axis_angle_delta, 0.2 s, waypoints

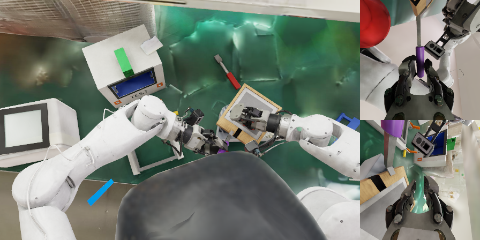R 305 -235 195, 58 72 -37, 42 12 90, 20. L 212 -154 222, -63 -72 -30, 34 -60 72, 20. Camera 179 -8 1038, 19 -7 -98, -34 -94 0

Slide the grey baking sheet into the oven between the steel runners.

right position: -2.8 -2.3 0.6; rotation: 0.80 -0.20 -0.56 6.6; gripper: 1.9
left position: -0.3 -2.3 -1.5; rotation: -0.58 0.81 0.10 3.8; gripper: 0.0
